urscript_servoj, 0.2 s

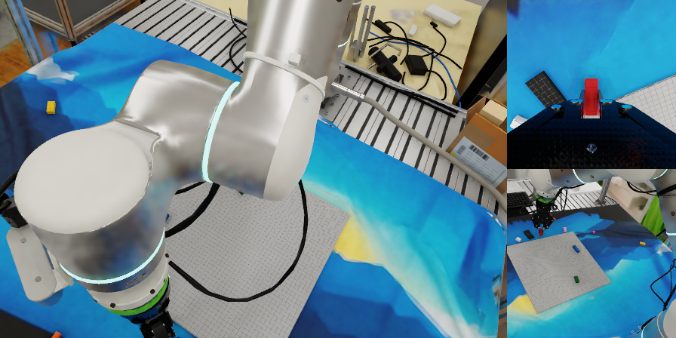R joints 10 -50 0 77 2 37 35, 746 38 31, -1 0 -100, -46 -89 0, 15. Camera 845 200 689, -57 -22 -79, -48 87 10
servoj([0.1788, -0.8737, 0.0024, 1.3512, 0.0412, 0.6411, 0.6105])
rq_move(216)

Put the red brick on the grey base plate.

servoj([0.1788, -0.8656, 0.0009, 1.3514, 0.0396, 0.6403, 0.6109])
rq_move(243)
